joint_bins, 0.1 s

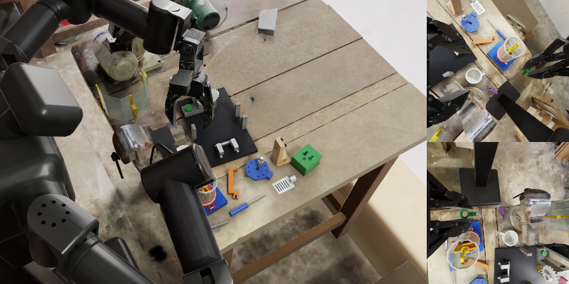R joints -79 -63 63 -146 -73 82 27, 277 -121 144, 0 34 -94, 100 -7 -3, 21. L joints -97 38 -93 -102 25 18 -79, 408 29 172, -24 -29 -93, -73 68 -3, 84. Camera 103 -640 1211, 27 47 -84, 87 -49 0

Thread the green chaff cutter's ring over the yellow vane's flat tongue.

113 126 143 134 143 117 148 0 128 128 128 128 128 128 128 209
